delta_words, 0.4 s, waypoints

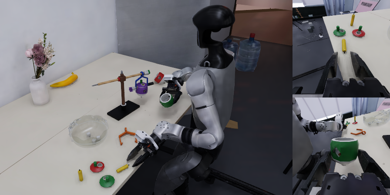R 100 632 987, -36 28 -89, -88 22 43, 60. L -55 697 683, -72 42 -55, -61 -1 79, 32. Camera 718, 0 52 85, 100 0 0

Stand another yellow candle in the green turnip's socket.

R right 0 tipaway 0 close 15 L left 11 down 12 near 9 tipaway 0 close 1
